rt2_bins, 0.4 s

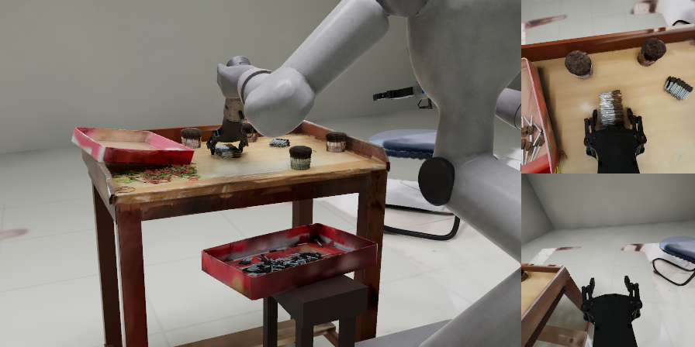R 569 -208 120, 95 17 -25, 17 -99 -4, 70. L 498 355 18, 61 -7 -79, -11 -99 0, 70. Camera -901 875 348, 88 -39 -26, -40 -91 0

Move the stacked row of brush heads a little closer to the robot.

0 128 128 128 128 128 128 0 129 128 128 128 126 128 151
